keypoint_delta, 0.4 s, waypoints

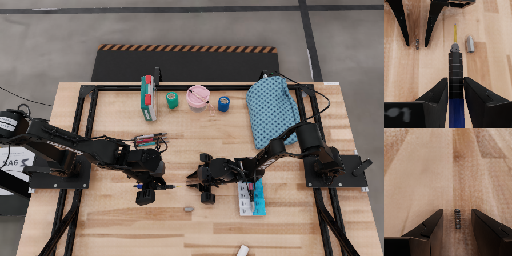R -20 1035 270, -86 51 0, -1 -1 100, 25. L -110 942 232, 57 80 -20, -4 -22 -98, 13. Camera 1044, -1 90 43, 100 1 0

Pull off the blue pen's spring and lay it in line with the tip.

R507474502500500494500501503 L500500500500503513499497487
